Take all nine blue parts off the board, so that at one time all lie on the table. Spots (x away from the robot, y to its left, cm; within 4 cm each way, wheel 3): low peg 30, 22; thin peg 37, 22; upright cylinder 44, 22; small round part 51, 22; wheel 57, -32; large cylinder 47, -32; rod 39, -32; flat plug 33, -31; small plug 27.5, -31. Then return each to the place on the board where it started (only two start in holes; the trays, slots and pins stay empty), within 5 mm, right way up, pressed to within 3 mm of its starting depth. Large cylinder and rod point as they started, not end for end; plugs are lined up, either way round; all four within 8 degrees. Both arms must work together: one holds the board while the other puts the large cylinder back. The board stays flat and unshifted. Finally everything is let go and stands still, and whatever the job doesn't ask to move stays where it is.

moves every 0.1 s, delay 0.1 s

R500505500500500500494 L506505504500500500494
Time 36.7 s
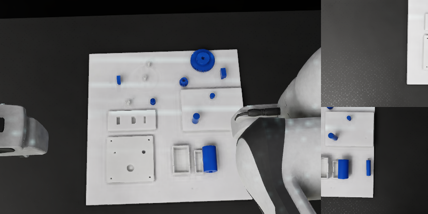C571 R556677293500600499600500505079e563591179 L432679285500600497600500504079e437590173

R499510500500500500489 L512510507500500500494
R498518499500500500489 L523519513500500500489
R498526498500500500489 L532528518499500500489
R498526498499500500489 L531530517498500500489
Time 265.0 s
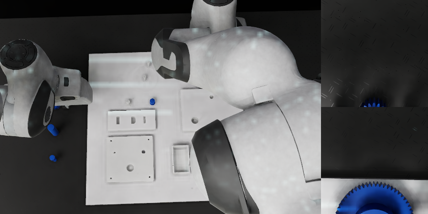C571 R530745361500600500600500505052e538618273 L437750331500600500600500505038e432608263

L500500500500500500489
L500500500500500500489
L500500500500500500489
L500500500500500500489
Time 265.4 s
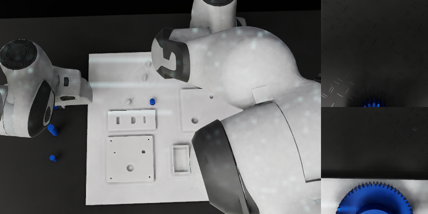C571 R530745361500600500600500505052e538618273 L437750331500600500600500505021e432608263

L500500500500500500494
L500500500500500500494
L500500500500500500494
L500500500500500500504
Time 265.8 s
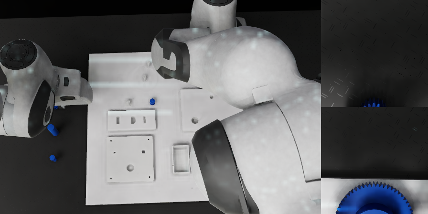C571 R530745361500600500600500505052e538618273 L437750332500600500600500505021e433608263

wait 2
R501492498 L503491501
R502484496 L505483501
R509481483 L520480502
R514479469 L533478502
R515480465 L535480500
R518482455 L541481499
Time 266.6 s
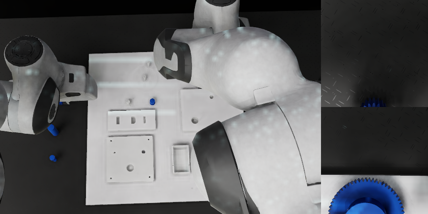C571 R533744360501600500600499504052e539616272 L442748334500600502600500505021e435608262

R519483450 L543483499
R521485446 L545484500
R517486455 L534486499
R517485454 L535487500
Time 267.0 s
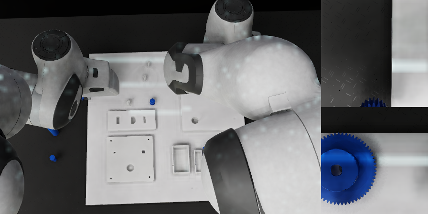C571 R539742350502600500600498503052e541610267 L455745336500600502600500505021e440608262

R518485453 L536488501
R521485449 L541489502
R517486456 L534491501
R518486454 L537492501
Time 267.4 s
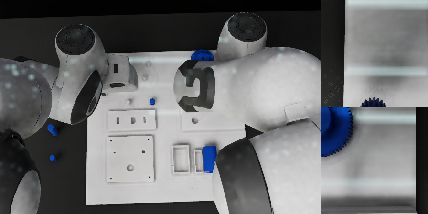C571 R544742339502600500600498503052e543605263 L466743338500600502600500505021e445608261

R518485453501498503500 L539494502
R521486449501499503500 L543495504
R517486457 L535496503
R518486455 L537497504
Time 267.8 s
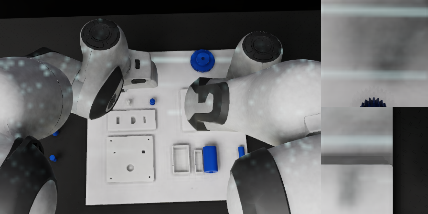C571 R550741329502600500600498503052e546601258 L477741339500600502600500505021e449608261

R518485454501498503500 L539497504
R520486450501498502500 L543496505
R515487457501498502500 L535496504
R516486455501498503500 L538496504
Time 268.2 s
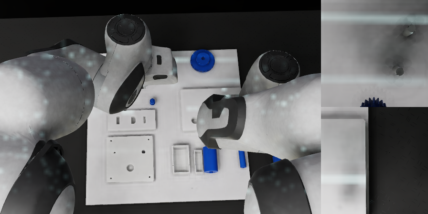C571 R557740319503600500600497502052e550597254 L489740341500600502600500505021e454610262

R516486454501498503500 L539496505
R519486450501498503500 L544495506
R516487458501498502500 L536495505
R516487456501498502500 L535496504
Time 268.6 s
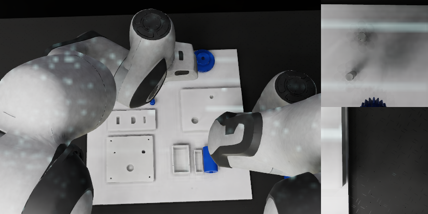C571 R562739309502600499600498502052e553594249 L500739343500600502600500505021e458613263

R516487455501498502500 L534497504
R518487450501497502500 L536497505
R514487458501497503500 L529497504
R515487456502497503500 L525502503
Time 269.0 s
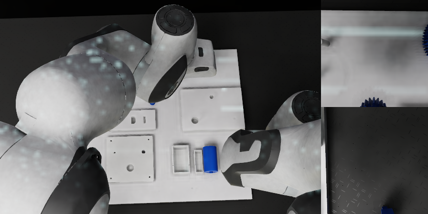C571 R568739298503600499600497501052e556591244 L510739345500600502600500505021e462616264

R514487458502497503500 L519507502
R514488458502497502500 L515509502
R508489467502497503500 L510507502
R505489470502498503500 L506506501
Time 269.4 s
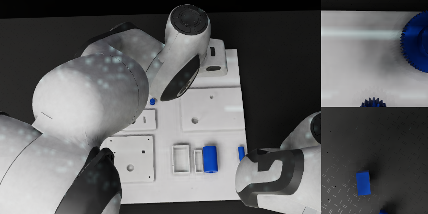C571 R575738289503600498600497502052e560589239 L516741346500600502600500505021e465619265

R502490474502498503500 L503504500
R502490475502498502500 L501503500
R501491479502499502500
R498492484502500503500 L501502500
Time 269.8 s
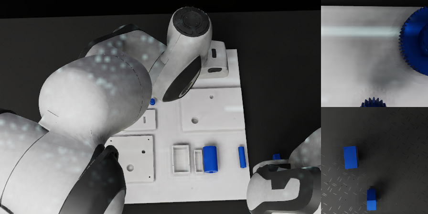C571 R578737283503600498600497503052e564588235 L516744346500600501600500505021e466622266

R495492488503500503500 L501503500
R494493491503499503500 L501503500
R494493492502499503500 L501503500
R494493492502499503500 L502503501
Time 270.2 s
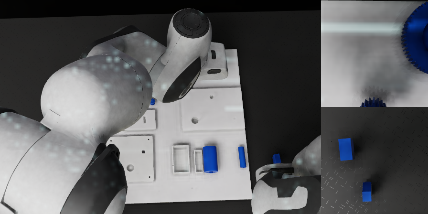C571 R578736282502600498600498502052e565587233 L516746345500600500600500505021e466623267

R493493492502499503500 L502502502
R494494493502499502500 L502502502
R496494495 L502501502
R498496496 L502500502
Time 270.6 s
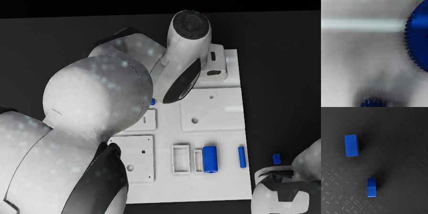C571 R577735281501600500600499502052e566587231 L516747345499600500600501505021e466624268

R499499495 L502499502
R498503493 L502498502
R497505492497499500500 L502498502
R497506492497499500500 L502498502
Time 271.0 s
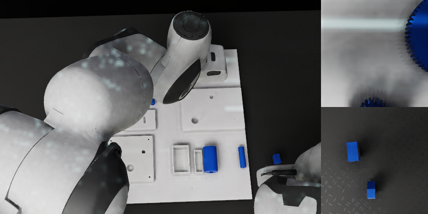C571 R578733282500600503600500502052e567586228 L516748345499600500600501505021e467624268

R497505494 L501499501
R499505496 L501501500
R500504498
R501503499
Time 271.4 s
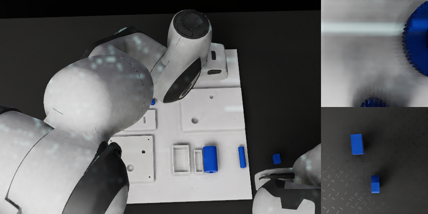C571 R577734280500600501600500503052e567586228 L516748346500600500600500505021e467624268

R502502502
R502502503
R502502504
R502501504
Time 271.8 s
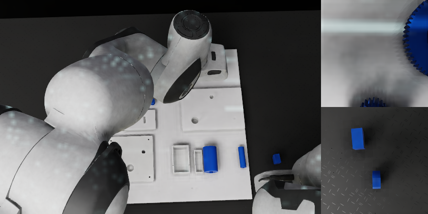C571 R576735279500600499600501503052e567586228 L517748346500600500600500505021e467624268

R502500505
R502499507
R502498508
R502498508
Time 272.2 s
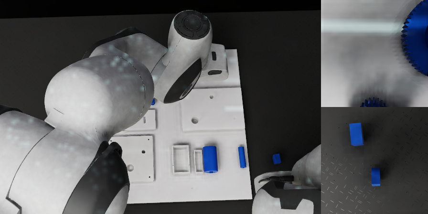C571 R577735278500600498600500503052e567586229 L517748346500600500600500505021e467624268

R502498508
R502498507
R501499505
R501500503
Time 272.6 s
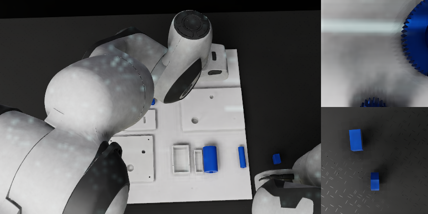C571 R577735279500600500600500503052e566586229 L517748346500600500600500505021e467624268

hold
hold
hold
hold
